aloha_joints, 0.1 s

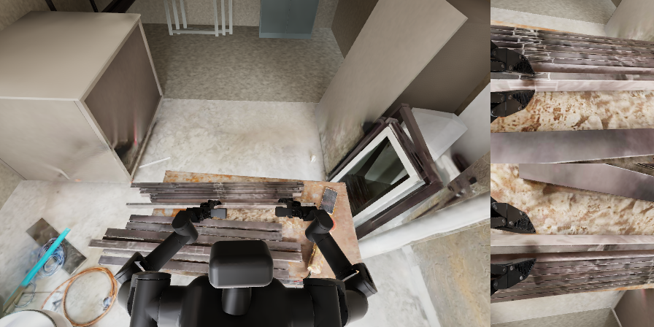R joints -18 -41 28 -94 30 9 48, 555 -208 58, 53 37 -77, 82 3 58, 40. L joints -21 35 -41 -102 -36 29 -44, 536 133 44, 57 -33 -75, -80 -4 -59, 25. Camera -85 -14 1231, 62 1 -79, 3 -100 2
[-0.362, 0.617, -0.713, -1.780, -0.627, 0.499, -0.764, 0.23, -0.306, -0.719, 0.482, -1.642, 0.521, 0.157, 0.836, 0.37]

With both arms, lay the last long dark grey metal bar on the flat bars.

[-0.346, 0.623, -0.715, -1.791, -0.624, 0.510, -0.776, 0.22, -0.306, -0.719, 0.482, -1.642, 0.521, 0.157, 0.836, 0.38]
